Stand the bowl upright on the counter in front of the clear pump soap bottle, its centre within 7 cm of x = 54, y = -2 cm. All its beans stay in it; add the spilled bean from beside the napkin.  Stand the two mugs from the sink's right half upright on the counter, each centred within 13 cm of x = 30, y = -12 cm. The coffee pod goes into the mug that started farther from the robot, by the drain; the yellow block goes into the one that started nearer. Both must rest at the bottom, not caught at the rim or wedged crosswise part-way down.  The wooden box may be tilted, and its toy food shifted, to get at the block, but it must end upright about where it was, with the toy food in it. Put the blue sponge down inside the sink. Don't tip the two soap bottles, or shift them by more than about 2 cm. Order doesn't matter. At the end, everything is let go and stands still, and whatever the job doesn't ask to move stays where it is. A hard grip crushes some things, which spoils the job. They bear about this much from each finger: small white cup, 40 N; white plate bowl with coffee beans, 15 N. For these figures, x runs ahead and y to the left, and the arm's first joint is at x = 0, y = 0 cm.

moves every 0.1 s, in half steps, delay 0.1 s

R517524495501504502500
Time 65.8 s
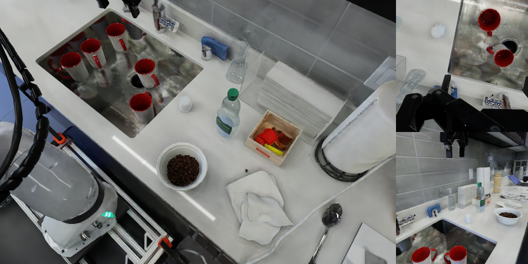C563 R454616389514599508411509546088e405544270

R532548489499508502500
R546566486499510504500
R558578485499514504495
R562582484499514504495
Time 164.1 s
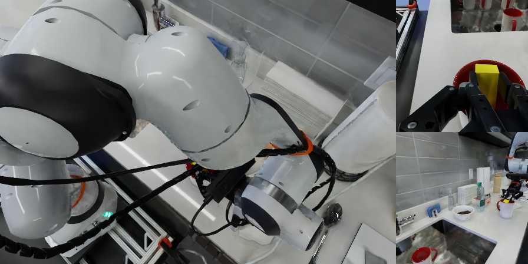C563 R501679313438550560569500572030e469554297

hold
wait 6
R498498501498498501514
R498498501498498501508
R498498501498500501508
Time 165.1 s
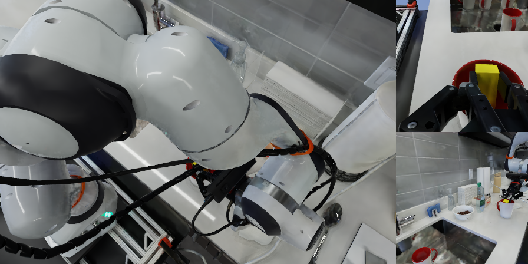C563 R501678314438550560569500572035e469554297

hold
hold
hold
hold
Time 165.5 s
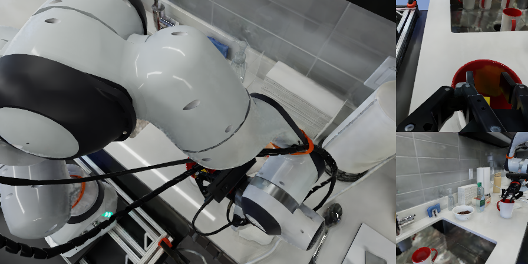C563 R501678314438550560569500572037e469554297

hold
hold
hold
hold
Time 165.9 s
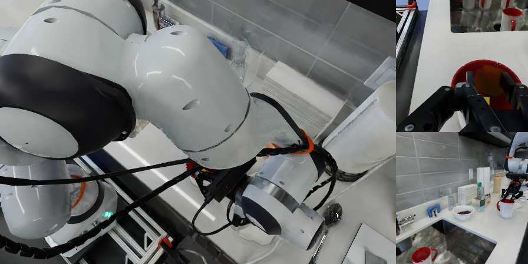C563 R501678314438550560569500572037e469554297

hold
hold
R497500497
hold
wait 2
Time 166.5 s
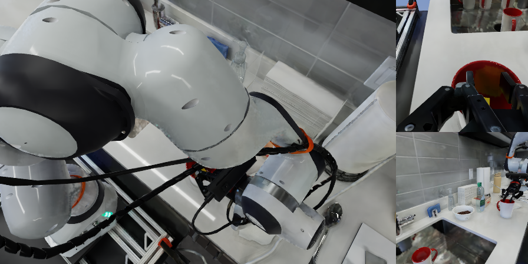C563 R501678314437550560569501572037e469554297

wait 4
R498482501500498500494
R494464500500498500494
R488446507498494494495
R480432518496488486500
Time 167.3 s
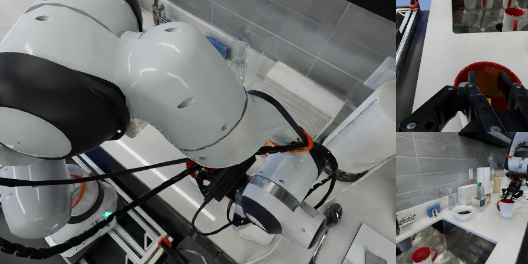C563 R501676313437551558568501573031e465552297

R463434541494480479500
R452444562492476471500
R454462560493480475500
R450474567494482477500
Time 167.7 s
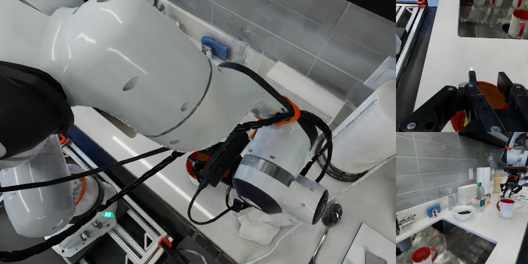C563 R496668319437560549559496581031e453546294

R448484570494482477500
R445490575492482477500
R459492556493486483500
R460494558493486483500
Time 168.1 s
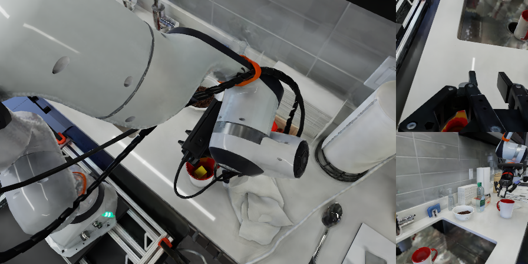C563 R489666330439568541551494586031e441542291

R460496560495484481500
R459498565494484479500
R455502572491480475500
R452504577490476472500
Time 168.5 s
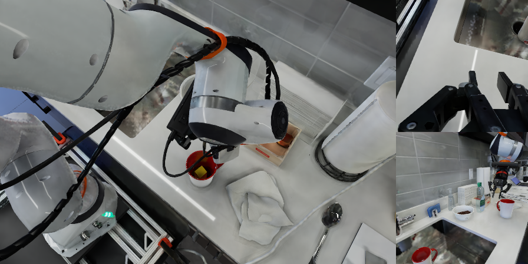C563 R484666340443575534542491590031e433540288

R459504565491480475500
R460506567491480475505
R462512568491482475505
R462514568490484478505
